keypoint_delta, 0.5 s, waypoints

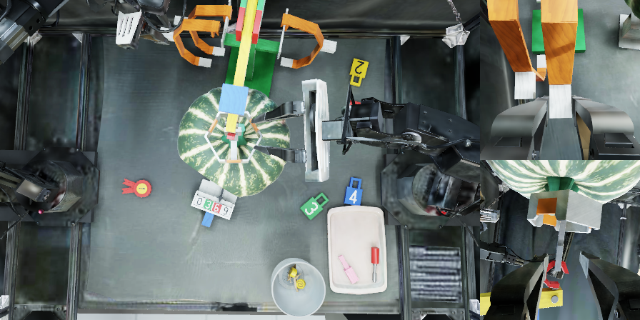R 34 517 89, -84 54 4, 4 14 -99, 35. L -167 686 345, 52 85 -11, -20 0 -98, 21. Camera 853, 0 100 9, 100 0 0

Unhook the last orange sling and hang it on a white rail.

R503490501495491507494492498 L518501498504498508499499486
